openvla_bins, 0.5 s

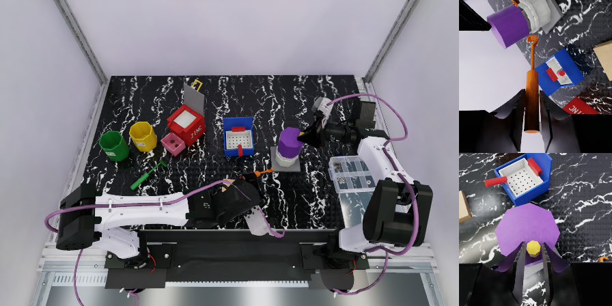R 238 -56 939, -81 -18 56, 48 -76 45, 15. L 65 76 837, 59 -19 79, -55 62 56, 16. Camera 952, -1 -51 -86

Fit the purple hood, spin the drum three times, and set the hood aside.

128 130 129 127 129 129 0 128 128 128 128 128 128 0
